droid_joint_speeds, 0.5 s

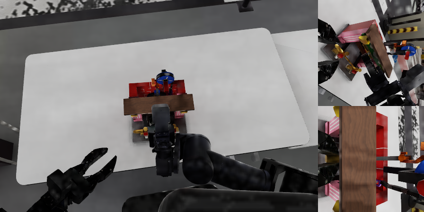R joints -14 -15 58 -108 -59 22 -79, 397 8 137, 71 -8 -69, -11 -99 1, 14. L joints 66 70 12 -128 35 -10 -8, 275 193 211, 57 -68 -46, -77 -63 -1, 32. Camera 141 58 925, 35 -7 -93, -19 -98 0

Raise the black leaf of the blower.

[-0.01, 0.00, 0.00, -0.02, -0.01, 0.01, -0.02, 1.00, 0.00, 0.00, 0.00, 0.00, 0.00, 0.00, 0.00, 0.67]
